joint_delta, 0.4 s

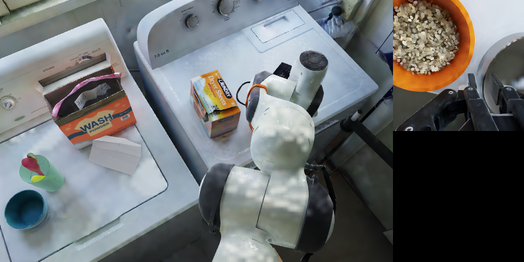R joints -39 39 -13 -92 8 137 105, 464 -559 57, 4 -12 -99, 35 -93 13, 23. Camera 134 -20 1041, 39 -21 -90, -47 -88 0

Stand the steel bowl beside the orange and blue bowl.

R501497498504501495504501
